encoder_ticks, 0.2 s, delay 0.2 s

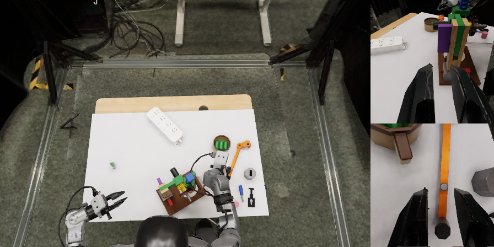R joints -32 -12 5 17 46 54 -59, 318 -218 79, 41 -46 -79, -35 -88 32, 26. L joints 22 51 18 -6 -38 -10 -67, 193 187 217, 47 -84 -26, -87 -49 0, 17. Camera 65 -42 1196, 38 0 -92, -3 -100 -1
1688,1916,2108,2237,2571,2664,1380,26,2300,2628,2252,1985,1612,1929,1281,17

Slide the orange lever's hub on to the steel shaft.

1667,1923,2132,2343,2515,2576,1409,27,2302,2628,2253,1982,1605,1930,1279,16
